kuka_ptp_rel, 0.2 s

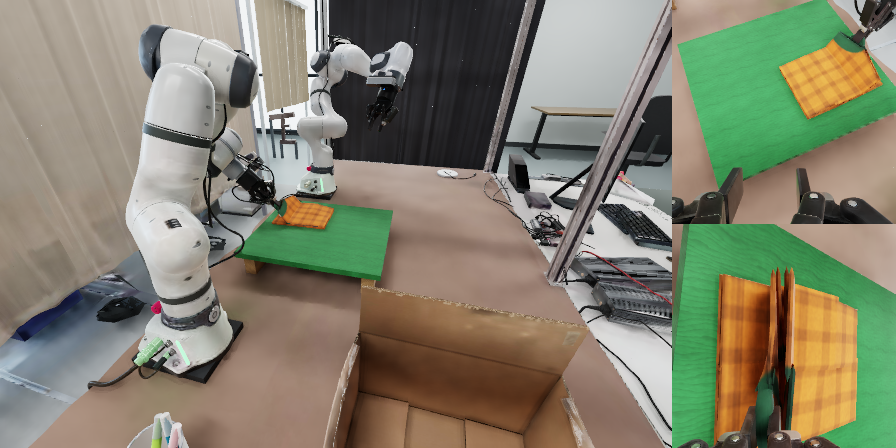R joints 57 22 55 -126 -67 111 54, -35 8 164, 64 20 -75, 74 10 66, 12. L joints -71 -46 41 -140 -5 110 78, 302 288 420, -23 -52 -82, -92 40 0, 42. Camera 456 -922 649, -22 84 -49, 97 25 0

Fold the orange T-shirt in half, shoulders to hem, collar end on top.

R: PTP_REL {A1 -0.22, A2 0.18, A3 0.20, A4 0.18, A5 0.19, A6 -0.09, A7 -0.14}
R: GRIP(28.7)
L: GRIP(41.4)
